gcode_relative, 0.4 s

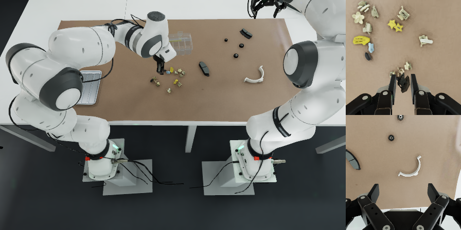R 520 -410 337, -6 -6 -100, -3 -100 6, 87. L 377 83 126, 2 1 -100, -100 10 -2, 25. Camera -302 3 987, 43 2 -90, 1 -100 -2

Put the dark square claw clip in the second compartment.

T1 G91 G1 X0.0 Y0.0 Z0.0 A0.0 B0.0 C0.0 S87.6
T2 G91 G1 X1.9 Y-0.4 Z4.1 A0.0 B0.0 C0.2 S0.0
